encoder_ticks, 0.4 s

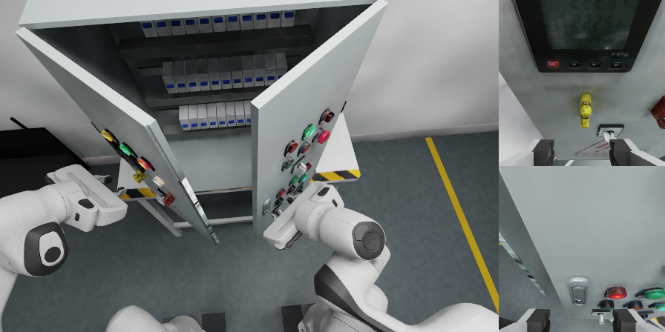R joints 51 -74 -29 -167 -33 135 52, 302 -112 428, 50 41 -76, 64 -77 1, 46. L joints -41 -70 52 -148 24 130 80, 398 336 454, 53 -49 -69, -67 -74 0, 43. Camera 68 -13 1174, 44 -2 -90, -9 -100 -2
2627,1202,1721,144,1675,3580,2639,46,1582,1251,2645,359,2317,3528,2957,43

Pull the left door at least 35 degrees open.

2631,1213,1730,145,1685,3583,2647,48,1588,1248,2641,348,2318,3532,2956,46
